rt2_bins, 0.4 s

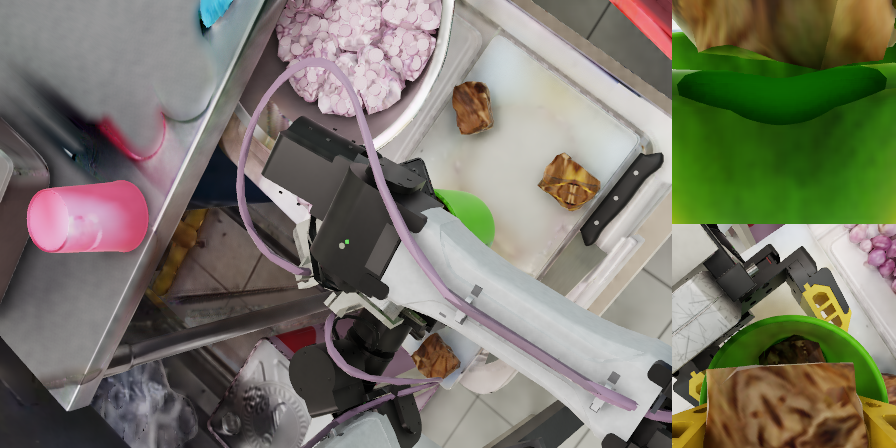R 291 87 224, -6 44 -90, 100 0 -6, 59. L 289 95 146, 58 -82 -2, -82 -58 0, 88. Camera 212 -288 960, 14 52 -85, -31 -79 -53

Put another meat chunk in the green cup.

0 128 128 128 128 128 128 202 128 128 128 128 128 128 127
